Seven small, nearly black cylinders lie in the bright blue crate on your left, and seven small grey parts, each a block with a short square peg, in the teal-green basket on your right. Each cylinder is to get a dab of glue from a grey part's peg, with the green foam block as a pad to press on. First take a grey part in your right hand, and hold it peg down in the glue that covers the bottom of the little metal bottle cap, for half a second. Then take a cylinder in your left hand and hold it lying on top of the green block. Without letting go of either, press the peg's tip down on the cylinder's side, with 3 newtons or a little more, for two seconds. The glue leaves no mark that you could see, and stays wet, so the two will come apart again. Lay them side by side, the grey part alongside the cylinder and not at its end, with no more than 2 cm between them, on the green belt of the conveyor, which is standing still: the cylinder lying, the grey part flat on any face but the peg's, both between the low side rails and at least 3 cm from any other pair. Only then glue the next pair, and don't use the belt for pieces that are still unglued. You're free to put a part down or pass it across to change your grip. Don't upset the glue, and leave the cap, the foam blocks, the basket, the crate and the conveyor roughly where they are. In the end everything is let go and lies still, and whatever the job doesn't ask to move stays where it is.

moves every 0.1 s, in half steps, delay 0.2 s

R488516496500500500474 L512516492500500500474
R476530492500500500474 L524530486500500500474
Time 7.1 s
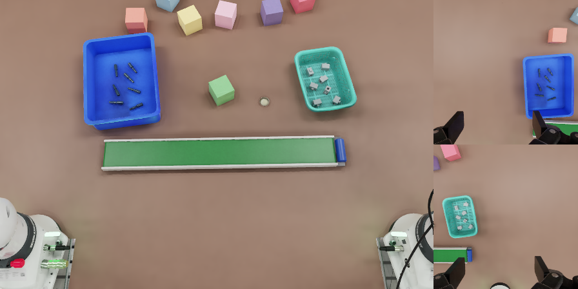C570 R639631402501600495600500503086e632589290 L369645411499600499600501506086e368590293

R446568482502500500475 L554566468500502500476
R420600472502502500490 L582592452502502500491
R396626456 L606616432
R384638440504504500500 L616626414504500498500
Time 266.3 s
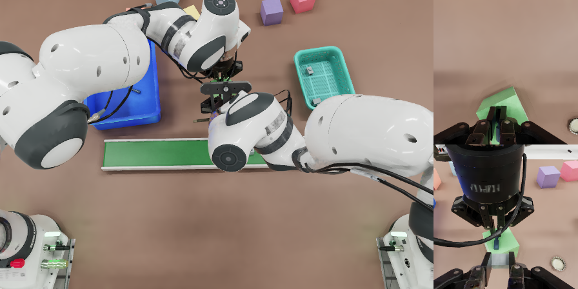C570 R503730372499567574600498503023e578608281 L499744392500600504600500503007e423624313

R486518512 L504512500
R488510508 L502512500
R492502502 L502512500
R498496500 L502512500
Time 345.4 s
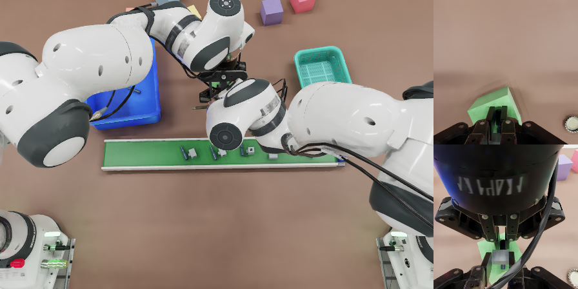C570 R501740384499570571600500502023e572616289 L501744391499600504600501502009e423625314

R502514498 L500510504
R504514498 L500510504
R504514498 L500510504
R504514498 L500510504
R504514498 L500510504
R504514498 L500510504
R504514498 L500510504
R504514498 L500510504
R504514498 L500510504
R504514498 L500510504
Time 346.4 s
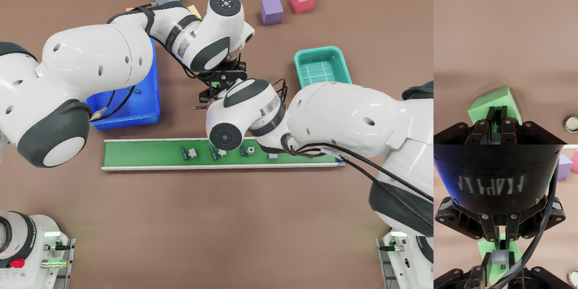C570 R501740384499570571600500502023e571616289 L501744391499600504600501502009e423625314

R504514498 L500510504
R504514498 L500510504
R504514498 L500510504
R504514498 L500510504
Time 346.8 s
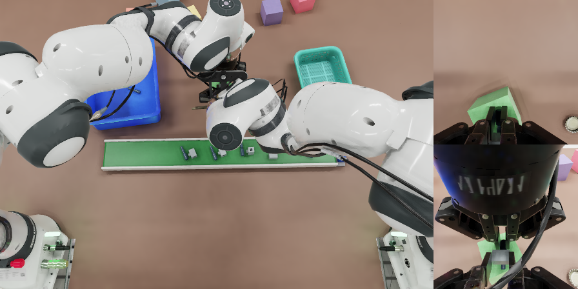C570 R501740384499570571600500502023e571616289 L501744391499600504600501502009e423625314

R504514498 L500510504
R504514498 L500510504
R504514498 L500510504
R504514498 L500510502
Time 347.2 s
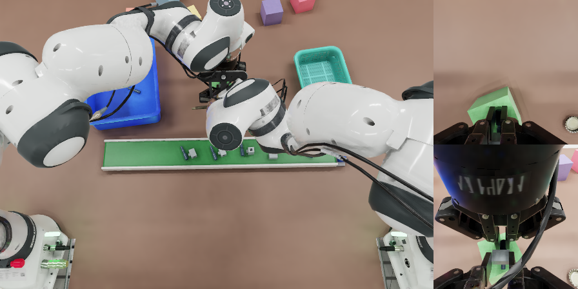C570 R501740384499570571600500502023e571616289 L501744391499600504600501502009e423625314

R504514498 L500510502
R504514498 L500510502
R504514498 L500510502
R504514498 L500510502
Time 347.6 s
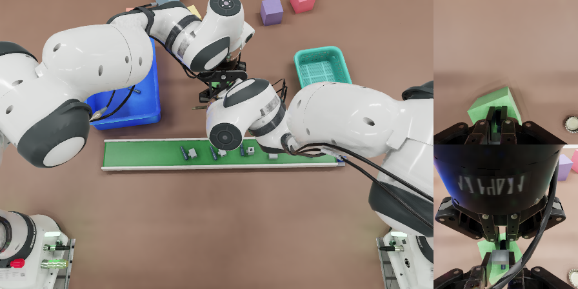C570 R501740384499570571600500502023e571616289 L501744391499600504600501502009e423625314

R504514498 L500510502
R504514498 L500510502
R504514498 L500510502
R504514498 L500510502
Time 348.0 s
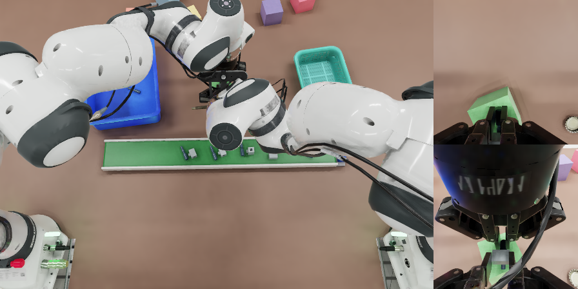C570 R501740384499570571600500502023e571616289 L501744391499600504600501502009e423625314

R504514498 L500510502
R504514498 L500510502
R504514498 L500510502
R504514498 L500510502
R504514498 L500510502
R504514498 L500510502
R504514498 L500510502
R504514496 L500510502
R504514496 L500510502
R504514496 L500510502
R504514496 L500510502
R504514496 L500508502
R504502496 L500496502
R504490496 L500482502
R504472496 L500462500
R504456494 L500444500
R506446484 L500430508
R508438474 L498418514
R510428452 L494418524
R512424428 L490422536
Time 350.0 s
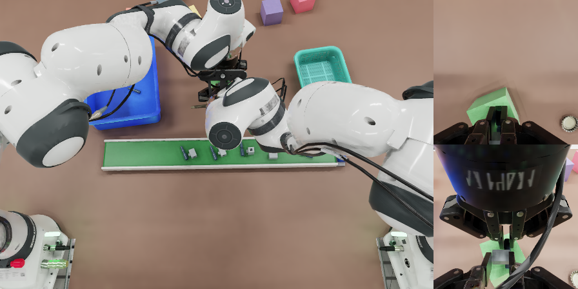C570 R500738384498570572600501502023e572615288 L503741392500600505600500502009e423625314

R508432410492486484490 L490436532
R504440400490476472490 L490452524
R490456406490456450490 L492464512
R476470414492440434490 L494472502
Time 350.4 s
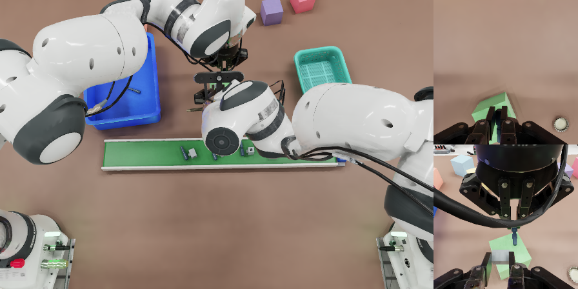C570 R497732377497570572600497508023e575612286 L502735397500600505600500503009e422624315

R464482420494428422490 L496476500
R452488428498422416490 L496476498
R442492436498418414490 L496476498
R436498442500416412490 L496478500
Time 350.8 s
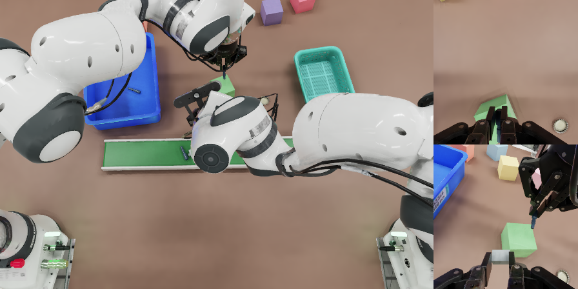C570 R491731365497571570584464540023e576611284 L502734398500600505600500503009e421624315

R432504446500414412490 L496482500
R430508448500414412490 L496486498
R430508446500414410490 L496492496
R428506446500414410490 L496496496
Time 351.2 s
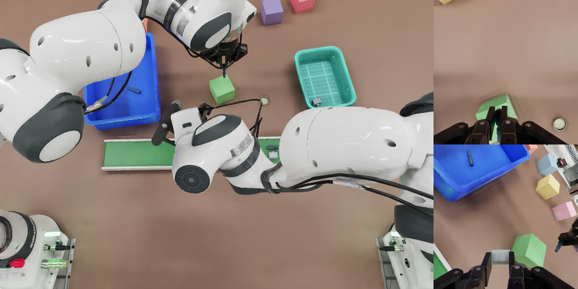C570 R482732357497571571543437565023e573613283 L502732398499600505600501503009e421624315

R428504444498414410490 L498500496
R426504442498414410490 L498502496
R426504442498414408490 L498502496
R426504442498412408490 L496502496
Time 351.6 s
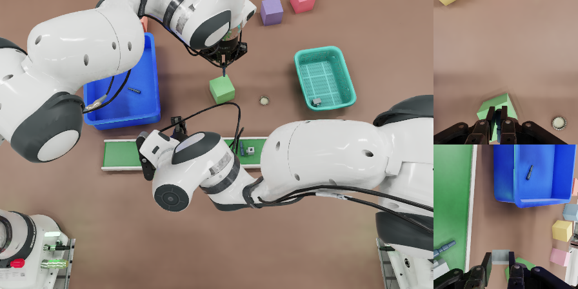C570 R470735349496571571480430569023e568619283 L502731398499600505600501502009e421624315

R426506442496414410490 L496502498
R426506442496414410490
R428506444498418412490
R430506444498420414490
